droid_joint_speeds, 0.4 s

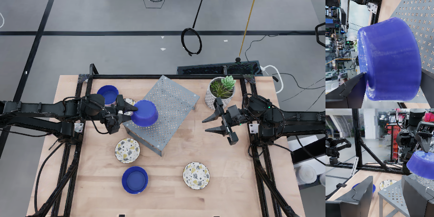R joints -6 42 22 19 -25 2, -23 -153 280, -27 96 -1, 96 27 -1, 31. L joints 8 53 36 -9 -5 79, 48 134 229, 18 -88 -44, -26 39 -89, 56. Camera -300 -5 1033, 42 2 -91, 1 -100 -1

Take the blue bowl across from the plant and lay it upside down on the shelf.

[0.00, 0.00, 0.00, 0.00, 0.00, 0.00, 0.61, 0.14, -0.13, 0.03, -0.31, 0.22, 0.43, 0.80]
